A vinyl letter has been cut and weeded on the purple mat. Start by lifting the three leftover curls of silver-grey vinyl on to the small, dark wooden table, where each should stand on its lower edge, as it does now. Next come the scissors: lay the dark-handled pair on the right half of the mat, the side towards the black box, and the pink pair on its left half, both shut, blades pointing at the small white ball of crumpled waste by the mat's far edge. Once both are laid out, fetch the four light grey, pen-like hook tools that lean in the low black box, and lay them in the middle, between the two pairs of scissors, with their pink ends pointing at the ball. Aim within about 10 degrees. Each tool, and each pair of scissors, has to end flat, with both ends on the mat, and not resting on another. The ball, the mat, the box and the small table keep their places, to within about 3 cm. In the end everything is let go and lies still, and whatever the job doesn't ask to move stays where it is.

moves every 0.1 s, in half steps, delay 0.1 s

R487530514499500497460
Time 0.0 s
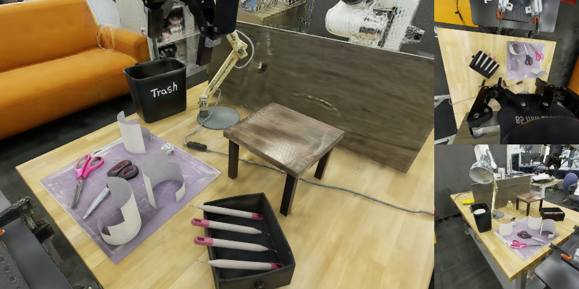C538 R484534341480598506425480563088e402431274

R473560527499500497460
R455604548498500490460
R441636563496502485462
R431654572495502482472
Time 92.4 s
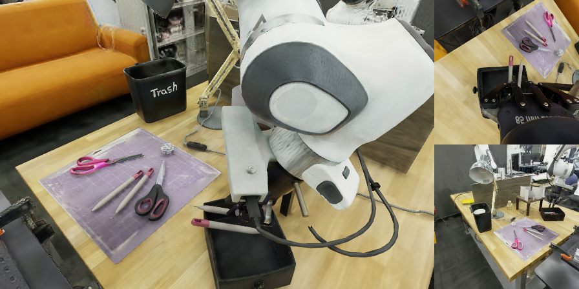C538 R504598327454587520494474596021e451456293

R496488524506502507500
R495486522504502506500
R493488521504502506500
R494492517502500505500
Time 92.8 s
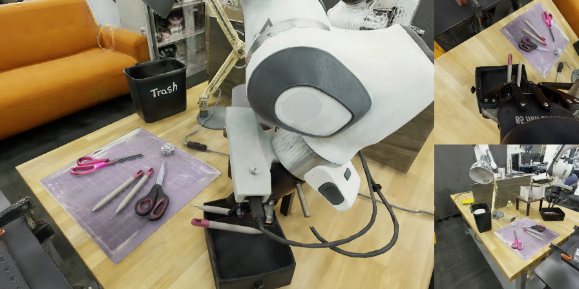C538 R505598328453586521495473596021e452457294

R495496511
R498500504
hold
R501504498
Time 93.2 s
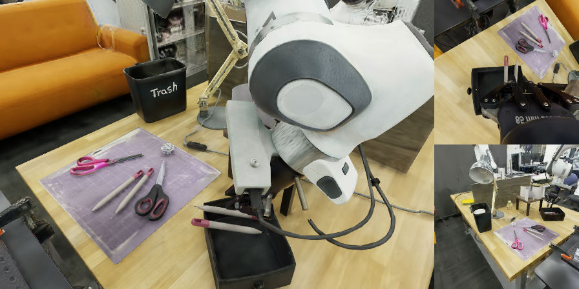C538 R504597330451585522495472596021e452457295

hold
hold
hold
hold
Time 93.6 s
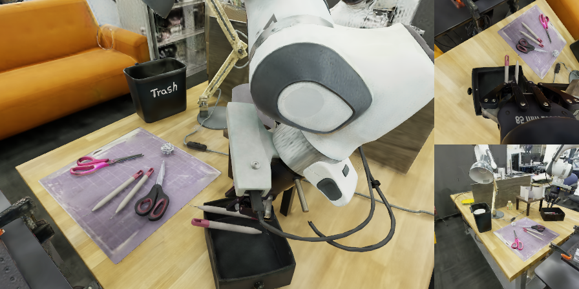C538 R504598330451585522495472596021e453458295

hold
R489518504
R481534509501502498500
R476540509
R476546509
R479542508
R482536507
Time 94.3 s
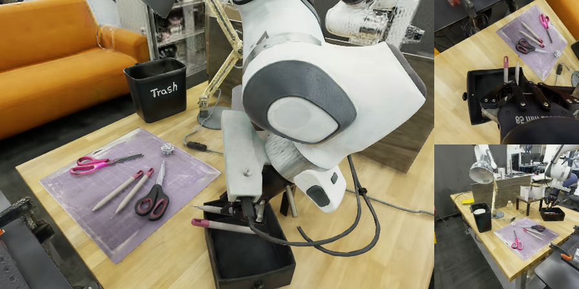C538 R501602332450584522496472596021e454460296

R484530506501500494500
R489524506501500494500
R489522504501500494500
R489522504501500494500
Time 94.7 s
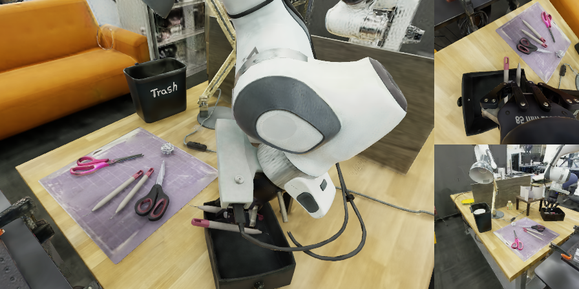C538 R499606333450584522496472596021e455461298

R489522506501500494500
R489520506501500494500
R491516505501500494500
R495512502501500494500
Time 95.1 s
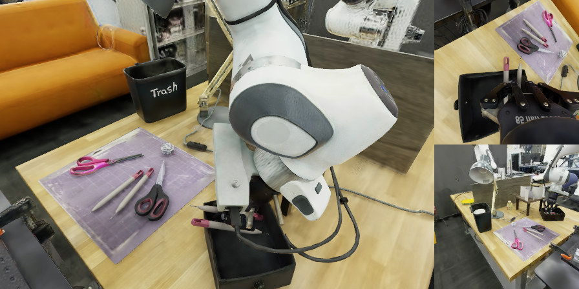C538 R498608333450584522496472596021e455462298

R497508501501502494500
R497506501501502494500
R497506501501502494500
R497506501501500494500
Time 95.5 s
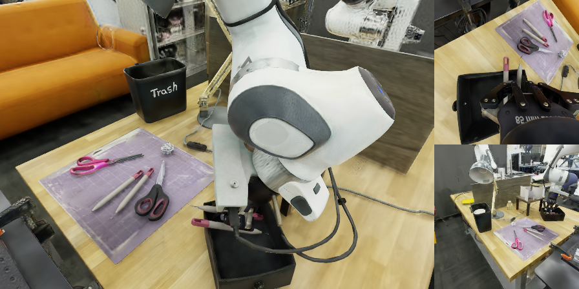C538 R498609333450584522496473596021e455462298

R496504500
R496500500
R496496498
R499492497
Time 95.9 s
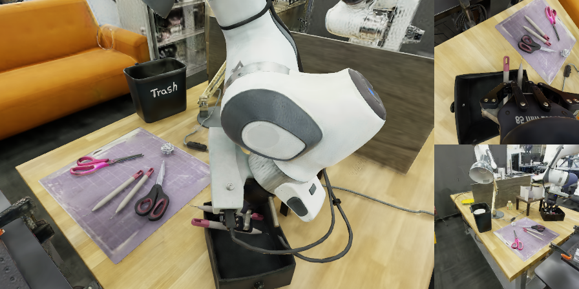C538 R497611334452585521495473596021e455462298

R501492498
R501492498
R500494500
hold
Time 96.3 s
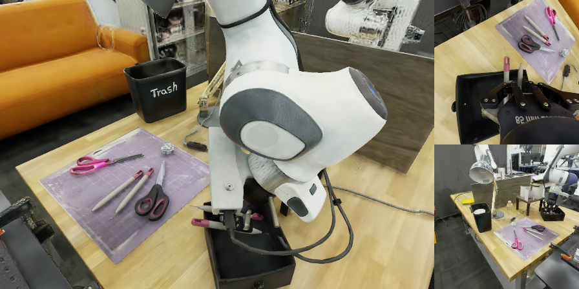C538 R498610333452585522495472596021e455462298

hold
hold
R498502499500500500479
R499502497500500500479
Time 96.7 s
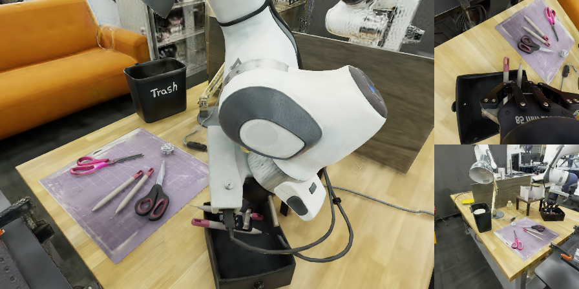C538 R497609333452585522495472596020e455461298

R501502498500500500482
R501502498500500500488
R501502498500500500488
R501502498500500500488
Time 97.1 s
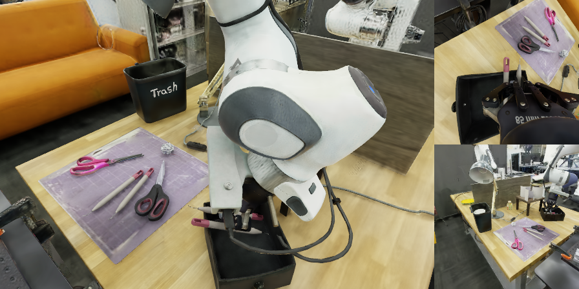C538 R497609333452585522495472596012e454461297

R495480498
R488460497
R476420494
R465386491
R443374494498498499490
R426376500495494498490
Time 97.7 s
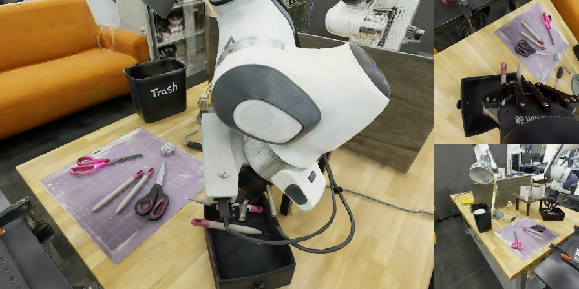C538 R495601333453585523494471595012e449455296

R389408514490484489490
R358438529484472482490
R336478543482464472490
R328504552481460463490
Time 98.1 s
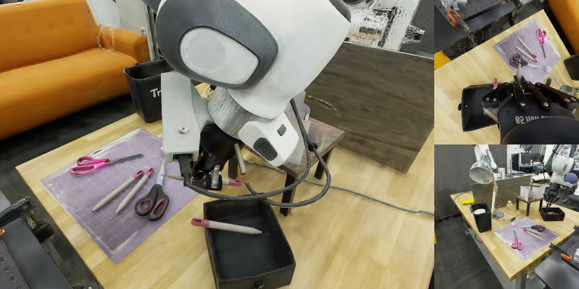C538 R481588337456588518484472595012e435444294

R331528554485458460490
R338540553488458458490
R350554551493458457490
R358562553496458459490
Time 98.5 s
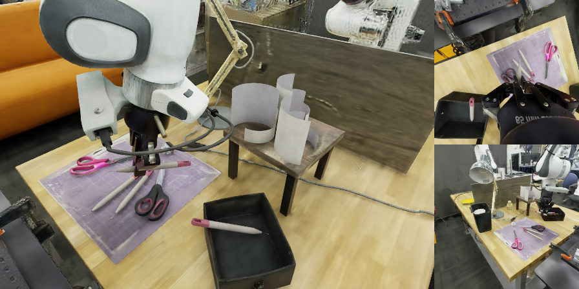C538 R455593347471596504458484589012e421438298

R368574555500460461490
R375584560502460461490
R393596557503466469490
R408606553504474476490
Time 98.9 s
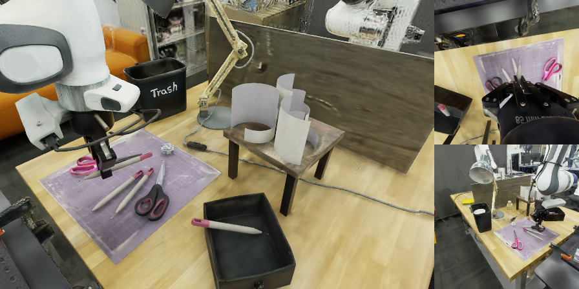C538 R434603355492600500436495577012e414440308

R445606539502484486490
R475604526500492491490
R502584521
R514568522
